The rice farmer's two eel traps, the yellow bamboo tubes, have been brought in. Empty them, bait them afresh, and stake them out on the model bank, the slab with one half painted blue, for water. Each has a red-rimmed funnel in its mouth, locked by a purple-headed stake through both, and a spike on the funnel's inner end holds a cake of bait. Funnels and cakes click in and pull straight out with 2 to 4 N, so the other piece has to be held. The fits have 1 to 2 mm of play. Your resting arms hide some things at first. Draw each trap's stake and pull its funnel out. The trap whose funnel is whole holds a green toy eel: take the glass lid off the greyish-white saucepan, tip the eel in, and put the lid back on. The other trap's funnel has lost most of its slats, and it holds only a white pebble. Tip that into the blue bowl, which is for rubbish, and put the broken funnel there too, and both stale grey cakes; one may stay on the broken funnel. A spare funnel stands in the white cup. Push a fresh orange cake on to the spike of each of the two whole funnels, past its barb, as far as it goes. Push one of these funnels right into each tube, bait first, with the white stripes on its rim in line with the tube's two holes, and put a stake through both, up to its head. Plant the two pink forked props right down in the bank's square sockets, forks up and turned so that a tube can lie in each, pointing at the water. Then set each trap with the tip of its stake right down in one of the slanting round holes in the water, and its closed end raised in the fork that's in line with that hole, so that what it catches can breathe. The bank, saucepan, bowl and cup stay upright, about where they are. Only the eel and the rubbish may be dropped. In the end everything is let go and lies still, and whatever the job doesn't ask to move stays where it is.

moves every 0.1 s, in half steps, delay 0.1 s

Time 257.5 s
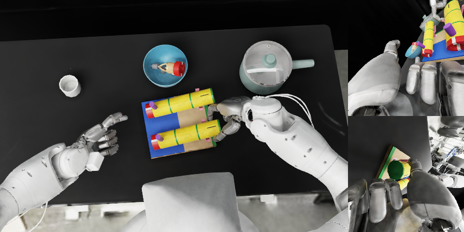C574 R535799321471588463511465407064e618745259 L464783324586487549507599513069e391712240

hold
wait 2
R504488502
R505476504
R506472507
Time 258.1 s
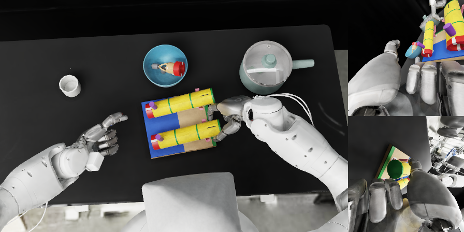C574 R535796321471588463512465407065e619745260 L464783324586487549507599513069e391712240

R504472506
R506472507
R507472505
R505482504
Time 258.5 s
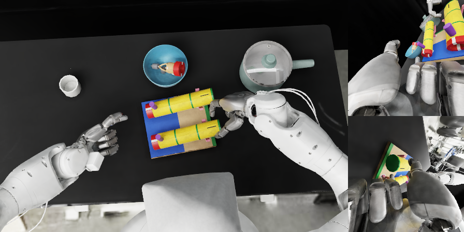C574 R536791322471588463512465407065e619743260 L464783324586487549507599513069e391712240

R503482503
R505476504
R506472507
R506472507
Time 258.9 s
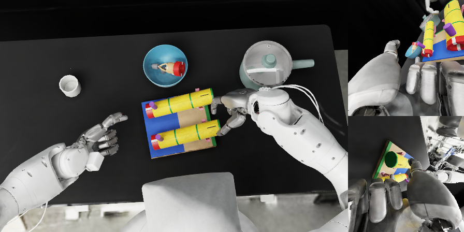C574 R537787323471588463512465407065e620742260 L464783324586487549507599513069e391712240

R503480503e507478505
R502492501e507482505
hold
hold
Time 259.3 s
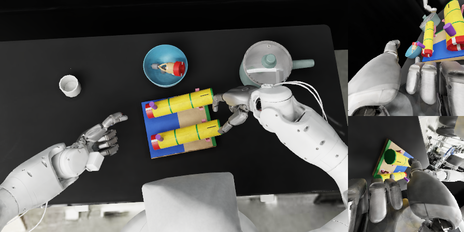C574 R537783324471588463511465407065e620739261 L464783324586487549507599513069e391712240

hold
hold
hold
hold
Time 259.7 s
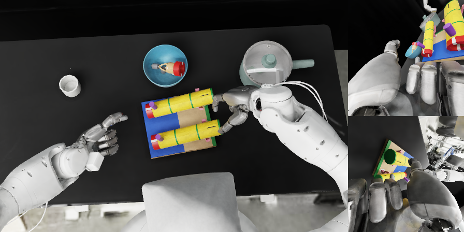C574 R537783324471588463511465407065e620739261 L464783324586487549507599513069e391712240

hold
hold
hold
hold
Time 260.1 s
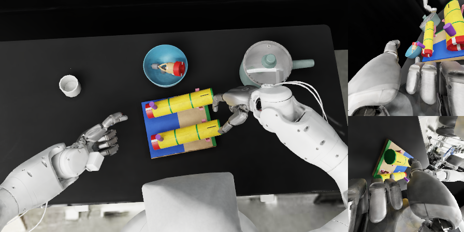C574 R537783324471588463512465407065e620739261 L464783324586487549507599513069e391712240

hold
hold
hold
hold
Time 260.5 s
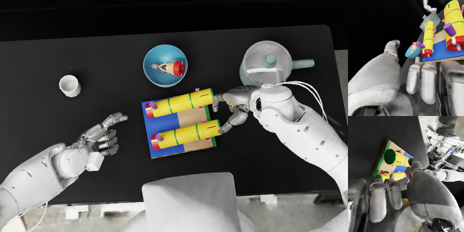C574 R537783324471588463512465407065e620739261 L464783324586487549507599513069e391712240

done
